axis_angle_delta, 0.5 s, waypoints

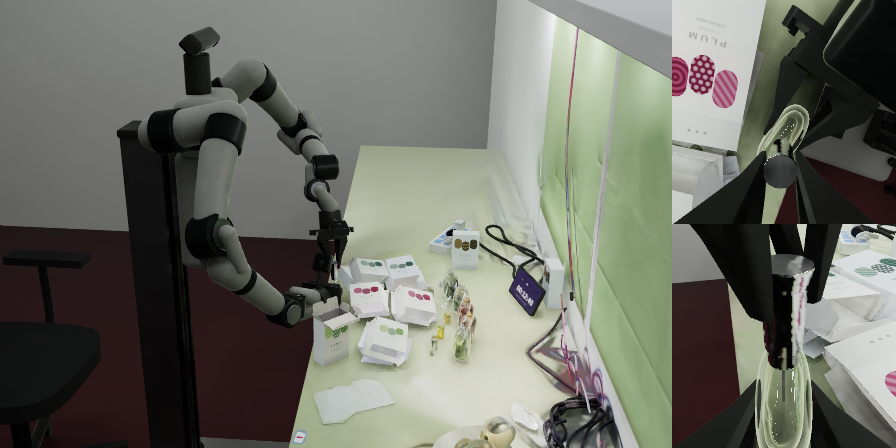R 300 3 33, 27 94 -20, 96 -27 0, 28. L 300 10 102, 11 -32 -94, -95 -32 0, 18. Camera 471 -1756 857, -9 94 -34, 100 9 0

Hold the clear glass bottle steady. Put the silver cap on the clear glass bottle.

right position: -0.1 0.1 0.0; rotation: 0.32 0.30 0.90 0.2; gripper: 2.2
left position: 0.0 0.0 -0.9; rotation: -0.38 -0.90 -0.22 0.1; gripper: 1.1
